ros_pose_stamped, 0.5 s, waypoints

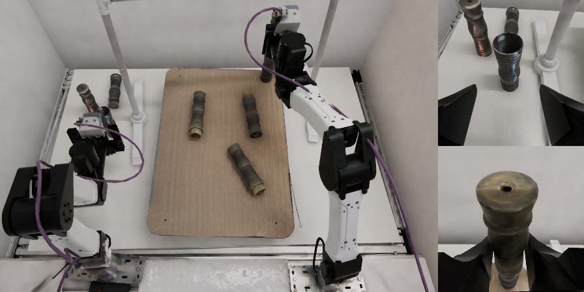R 631 -136 290, 100 9 -2, 9 -100 1, 36. L 370 366 119, 97 17 -15, 17 -99 0, 78. Camera -141 -3 961, 50 1 -87, 5 -100 1
right_pose: {position: {x: 0.6308, y: -0.1359, z: 0.2898}, orientation: {x: -0.715, y: -0.035, z: -0.698, w: 0.029}}
right_gripper: {position: 0.0355}
left_pose: {position: {x: 0.3704, y: 0.3660, z: 0.1195}, orientation: {x: -0.757, y: -0.064, z: -0.648, w: 0.055}}
left_gripper: {position: 0.0780}

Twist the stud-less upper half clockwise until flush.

right_pose: {position: {x: 0.6240, y: -0.1507, z: 0.2825}, orientation: {x: -0.697, y: 0.175, z: -0.670, w: -0.186}}
right_gripper: {position: 0.0284}
left_pose: {position: {x: 0.3704, y: 0.3658, z: 0.1196}, orientation: {x: -0.757, y: -0.064, z: -0.648, w: 0.055}}
left_gripper: {position: 0.0775}
